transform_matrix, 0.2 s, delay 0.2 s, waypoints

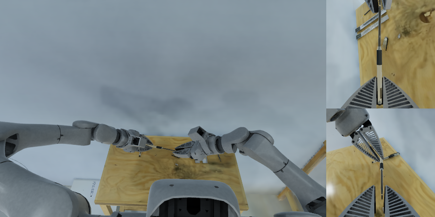R 464 -15 137, 31 65 -69, 90 -44 0, 18. L 524 118 88, 38 -54 -75, -83 16 -54, 9. Camera -91 42 946, 72 2 -69, 4 -100 2
right matrix: 0.305 0.900 0.311 0.464 0.623 -0.435 0.650 -0.015 0.720 -0.004 -0.694 0.137; gripper: 0.018
left matrix: -0.415 -0.826 0.382 0.524 -0.826 0.165 -0.540 0.118 0.383 -0.539 -0.750 0.088; gripper: 0.009

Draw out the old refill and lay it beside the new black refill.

right matrix: 0.304 0.898 0.318 0.469 0.625 -0.440 0.645 -0.013 0.719 0.003 -0.695 0.136
left matrix: -0.412 -0.828 0.380 0.525 -0.828 0.166 -0.536 0.117 0.381 -0.536 -0.754 0.089; gripper: 0.005
